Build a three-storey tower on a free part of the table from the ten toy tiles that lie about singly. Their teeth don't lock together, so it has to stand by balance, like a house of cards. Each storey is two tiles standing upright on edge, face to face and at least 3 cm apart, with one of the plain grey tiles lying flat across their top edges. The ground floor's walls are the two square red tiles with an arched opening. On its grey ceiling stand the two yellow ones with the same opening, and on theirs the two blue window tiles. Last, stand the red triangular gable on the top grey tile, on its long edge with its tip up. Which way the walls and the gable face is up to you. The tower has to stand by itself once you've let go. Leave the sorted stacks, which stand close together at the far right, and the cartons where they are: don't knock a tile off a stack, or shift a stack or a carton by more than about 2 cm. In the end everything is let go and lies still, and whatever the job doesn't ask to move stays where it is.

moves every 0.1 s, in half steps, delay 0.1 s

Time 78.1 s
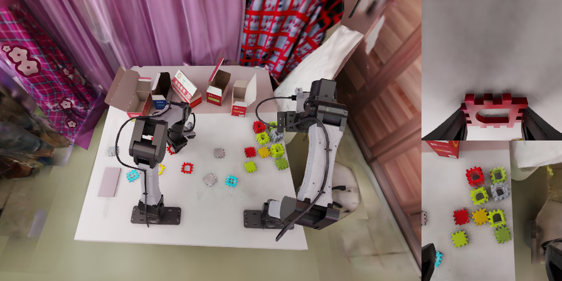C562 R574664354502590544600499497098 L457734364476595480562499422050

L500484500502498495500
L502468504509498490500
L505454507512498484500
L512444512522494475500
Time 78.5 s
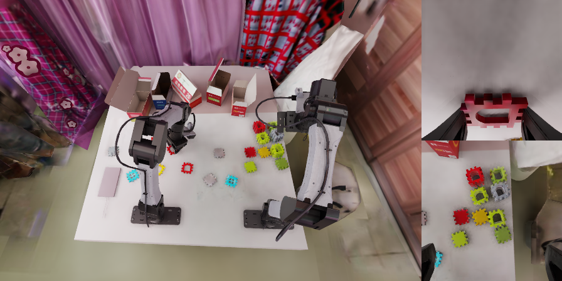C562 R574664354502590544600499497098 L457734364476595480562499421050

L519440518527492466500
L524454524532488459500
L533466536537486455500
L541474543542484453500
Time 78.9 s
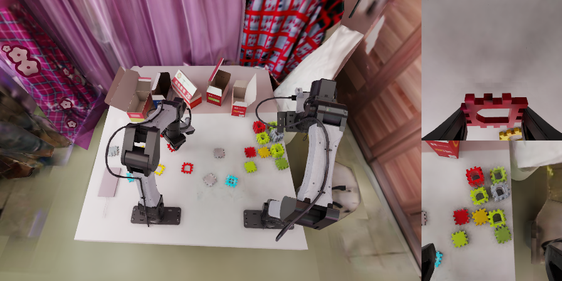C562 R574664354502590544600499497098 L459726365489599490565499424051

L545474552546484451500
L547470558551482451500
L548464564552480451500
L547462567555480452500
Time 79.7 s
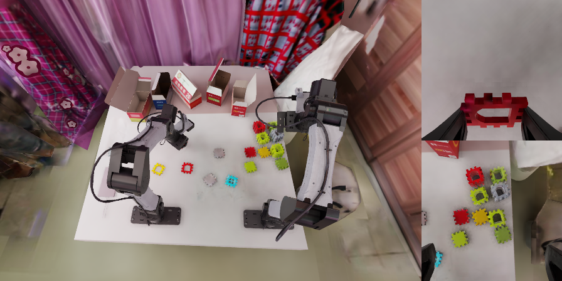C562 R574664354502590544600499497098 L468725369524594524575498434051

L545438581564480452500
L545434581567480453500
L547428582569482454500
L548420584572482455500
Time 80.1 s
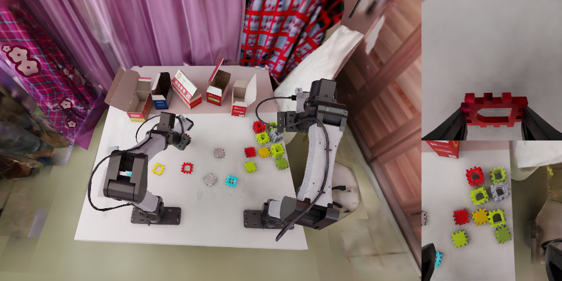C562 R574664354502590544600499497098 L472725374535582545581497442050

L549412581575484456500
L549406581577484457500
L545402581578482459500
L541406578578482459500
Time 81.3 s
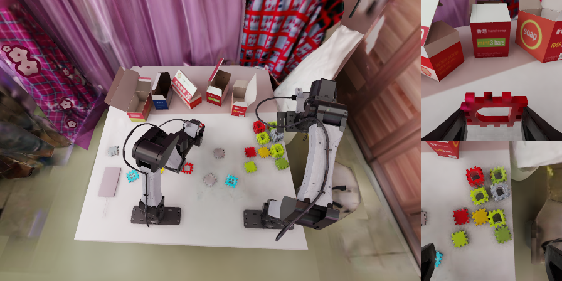C562 R574664354502590544600499497098 L488721391540522589591500459050

L503452527521494488500
L503466521514496492500
L504474518508498494500
L505482517507498495500
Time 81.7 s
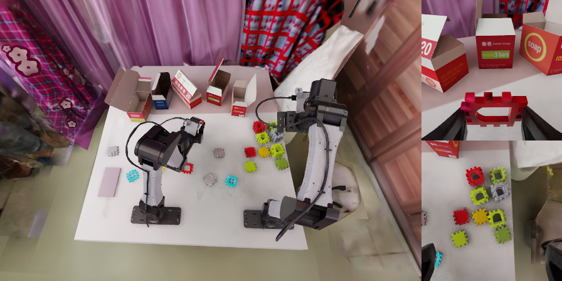C562 R574664354502590544600499497098 L488719393538517591592500461050

L506488515505500496500
L506488515505500496500
L506486513505500496500
L506484515505500496500
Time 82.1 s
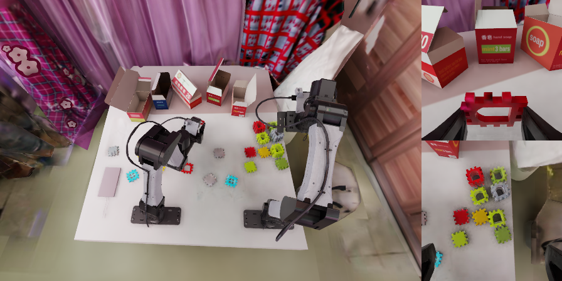C562 R574664354502590544600499497098 L488721394538521590592501462050

L506484515505500496500
L506480515507500495500
L506476513510500493500
L506470513512500492500
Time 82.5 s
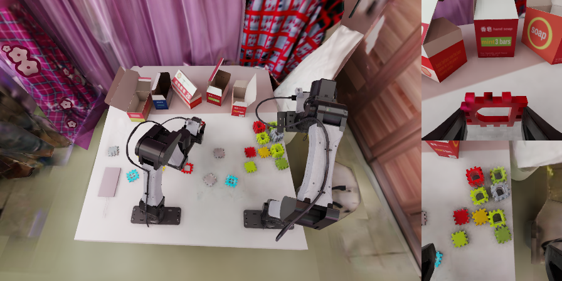C562 R574664354502590544600499497098 L488723394537525589592500462050

L506468513512500492500
L506464515514500492500
L506464515514500492500
L506462515514500492500
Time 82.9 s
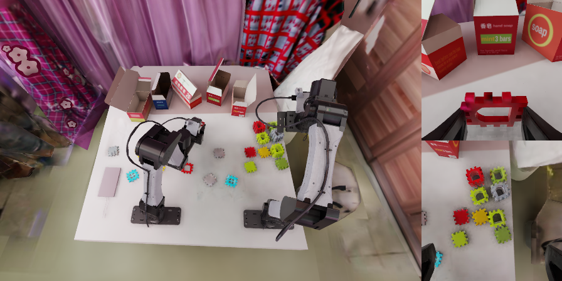C562 R574664354502590544600499497098 L488724394537526589592500462050

L506464515514500492500
L506464513514500492500
L504464514514500492500
L506464513514500492500
L506462513514500492500
L504462514514500492500
L506464513514500492500
L506462515514500492500
L505462515514498492500
L505462515514500492500
L506462513516500491500
L506462513516500491500
L506460513516500491500
L506460515516500491500
L506460513516500491500
L505460515516500491500
L506460513516500491500
L506460513516500491500
L505460515516500491500
L506460513516500491500
L505460515516500491500
L505460515516498491500
L505460515516500491500
L504460514516500491500
L506460513516500491500
L505460515516500491500
L504460514516498491500
L505460515516500491500
L504460514516500491500
L506460515516500491500
L504464514514500492500
L504466514512498492500
L503472512510500493500
L503478512507500495500
L505476511508500494500
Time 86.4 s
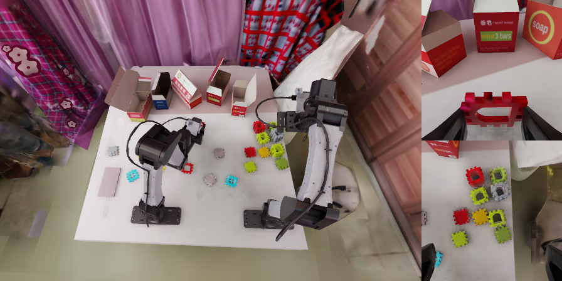C562 R574664354502590544600499497098 L488725394537528589592500462051

L503478512507500495500
L503478512507498495500
L504476514508498494500
L504476514508500494500
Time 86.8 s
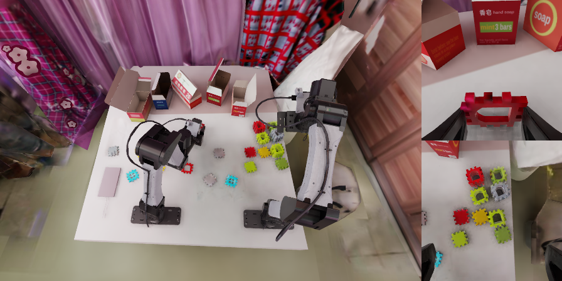C562 R574664354502590544600499497098 L488728393536531588592500462051

L504478514507500495500
L506480513507500495500
L500500500500500500500
hold
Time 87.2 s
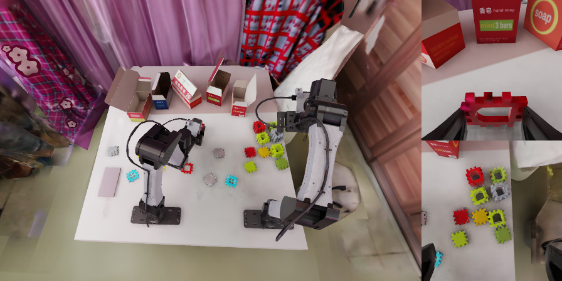C562 R574664354502590544600499497098 L488728394536532588592500462051

hold
hold
L500500500500500500520
L500500500500500500520
L501494502502500499512
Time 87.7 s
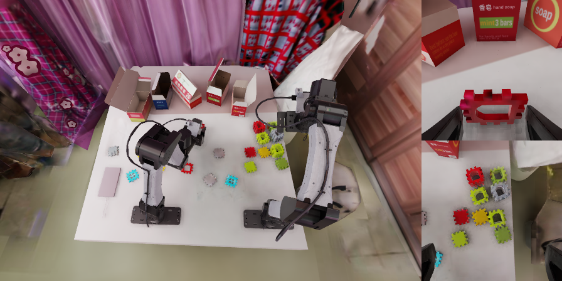C562 R574664354502590544600499497098 L488729393536534587592500462064

L502484505507500497500
L503480507509500496500
L503476507511500495500
L501472502511500495500
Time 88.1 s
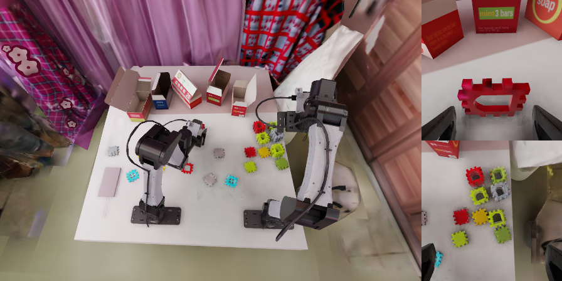C562 R574664354502590544600499497098 L488731393536537586592500462070

L501468497511500495500
L496456486511500495500
L494440481513500494500
L487422471511500495500
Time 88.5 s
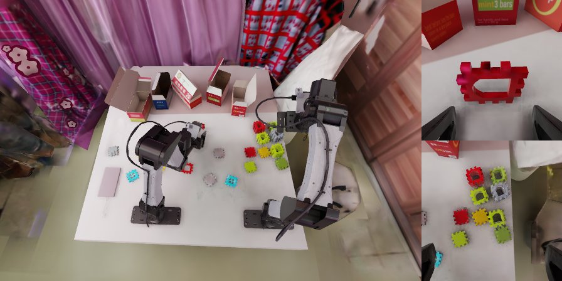C562 R574664354502590544600499497098 L487733389535539585592500461070

L484414463509498496500
L482418453498496501500
L479428448486492504500
L477442438472490510500
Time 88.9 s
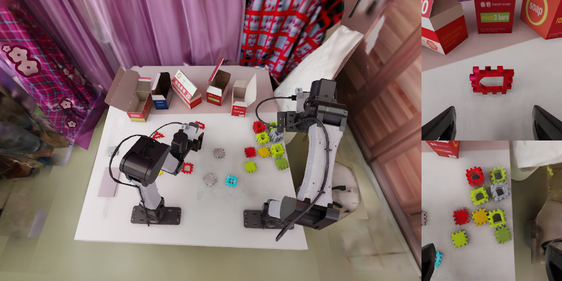C562 R574664354502590544600499497098 L484722382535540585592501462070

L471460430460488513500
L467478425448486516500
L465482426445484518500
L468488427443484519500
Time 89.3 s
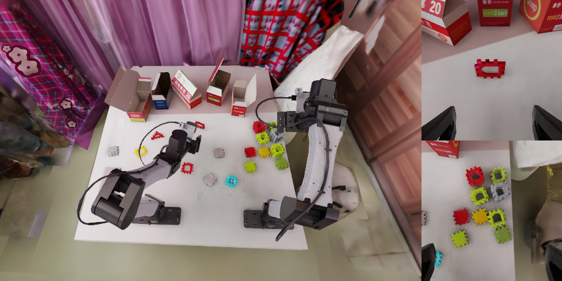C562 R574664354502590544600499497098 L481713372529555578594500465070

L467492425442484517500
L469500431444484516500
L472500438446484515500
L480498445449484514500
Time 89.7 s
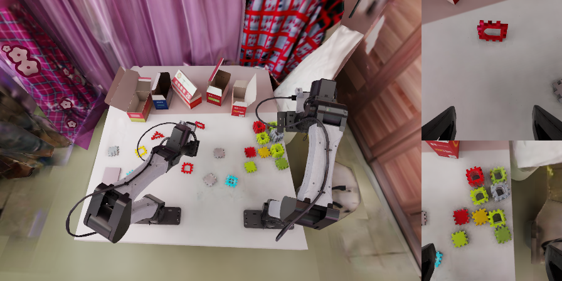C562 R574664354502590544600499497098 L478712362519578560595500470070

L484500454451484513500
L488502457450486511500
L488502459451486508500
L493500459452486506500
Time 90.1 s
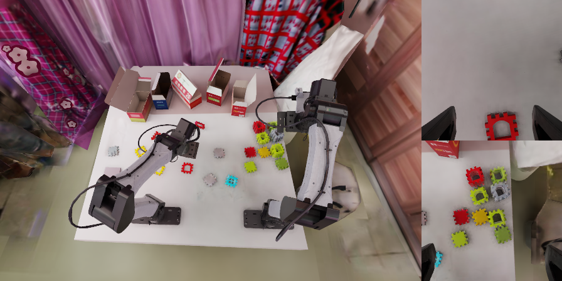C562 R574664354502590544600499497098 L475713354508592537597502476070

L496502460452486506500
L497504464451486504500
L499506468451486504500
L500506470453486503500
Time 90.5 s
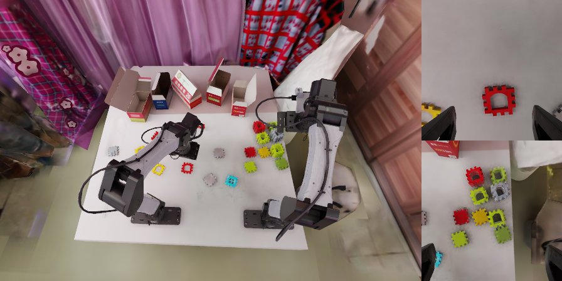C562 R574664354502590544600499497098 L475716348500599512598502479070

L500506470453486503500
L500508471454486501500
L499510472454484501500
L499516478463486501500
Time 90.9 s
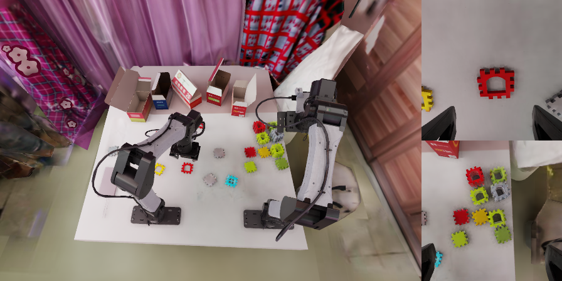C562 R574664354502590544600499497098 L474719344496599487599502483070

L501520482471488500500
L502514490481490497500
L504512498489492496500
L503512503497492497500
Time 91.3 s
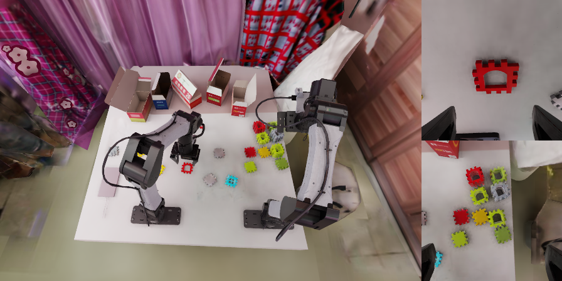C562 R574664354502590544600499497098 L474723341495596472599501486070

L503514503498494496500
L502516504498494496500
L502516504498494496500
L502518505499494498500
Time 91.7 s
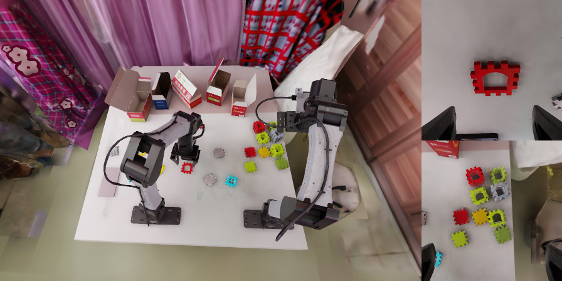C562 R574664354502590544600499497098 L474725340495595470599501487070

L503520507501494497500
L503516507501494497500
L503512507501494497500
L504506509501494497500
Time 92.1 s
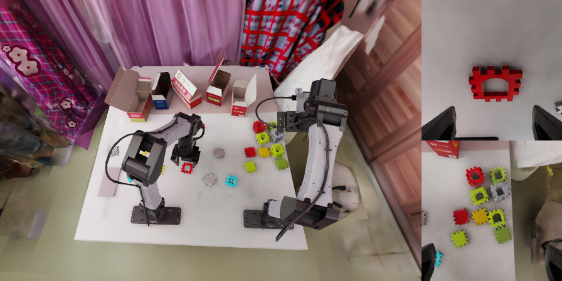C562 R574664354502590544600499497098 L474727340495595469599501487070

L503504507501494497500
L501504506501494497500
L503502507501494497500
L502502505501494497500
L502502505501494497500
L501502506501494497500
L501502506501494497500
L502502505501494497500
L502502505501494497500
L502502505501494497500
L501502506501494497500
L502502505501494497500
L501502506501494497500
L500502504
L500502504
L502502504
L502502504
L502502504
L500502504
L500502504
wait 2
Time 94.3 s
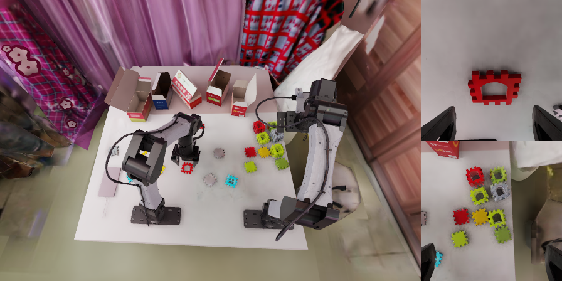C562 R574664354502590544600499497098 L474728341496595470599500488070

hold
hold
hold
hold
hold
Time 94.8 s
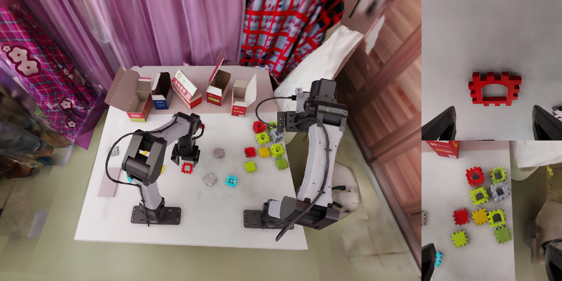C562 R574664354502590544600499497098 L474728341497595470599500489070

hold
L502504499
L503510501
L504516500502500499500
L504518500
L504516500
L505514502
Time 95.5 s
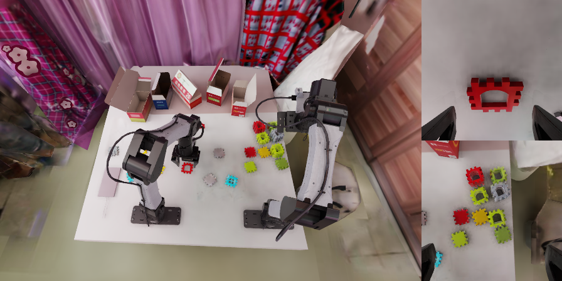C562 R574664354502590544600499497098 L474730341497595470600500490070

L505516502
L505514502
L504516500
L504516500
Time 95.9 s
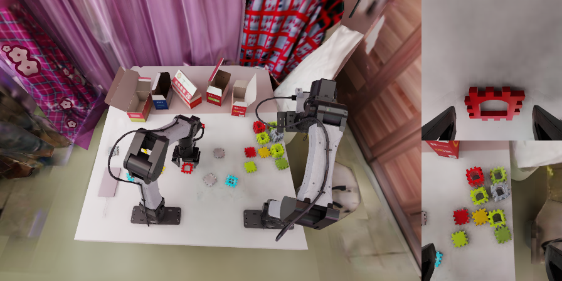C562 R574664354502590544600499497098 L475732341497595470600500490070

L504514500
L504512500
L504512500
L504512500
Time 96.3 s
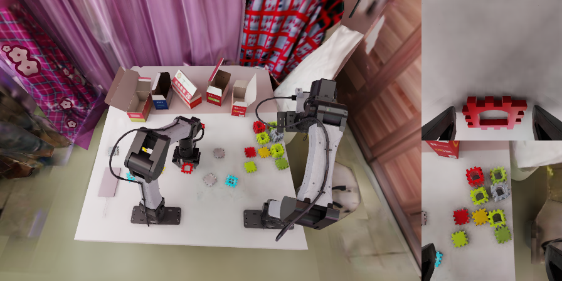C562 R574664354502590544600499497098 L475734341498595470600500490070

L500500500500500500500
hold
L500498500
L500496500
L500494500
L501492502
L501492502
L501492502500500500495
L501492502500500500495
L501492502500500500494
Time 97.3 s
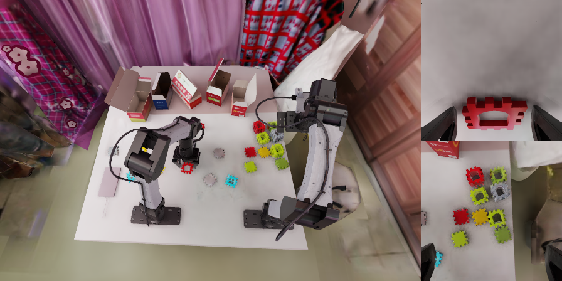C562 R574664354502590544600499497098 L475734341498595470600500491067

L501492502500500500494
L501494502500500500494
L501496502500500500494
L500496500500500500494
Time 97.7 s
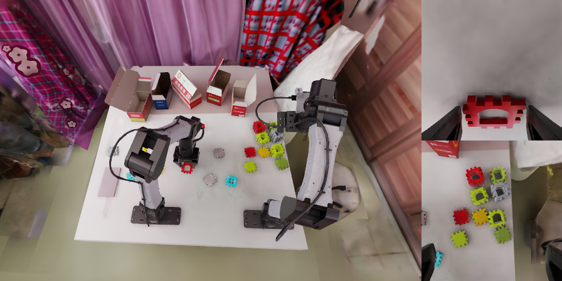C562 R574664354502590544600499497098 L475734341498595470600500491058

L500498500500500500494
L500498500500500500494
L501498502502500499494
L501498502502500499494
